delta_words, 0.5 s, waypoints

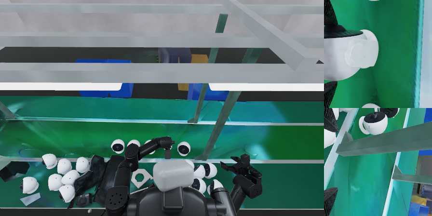R 482 1093 507, -33 58 75, 92 2 39, 92. L 46 1245 736, -1 87 50, -100 0 -3, 90. Camera 1314, 0 73 69, 100 -1 0

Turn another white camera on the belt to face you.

L left 1 up 28 near 1 close 22
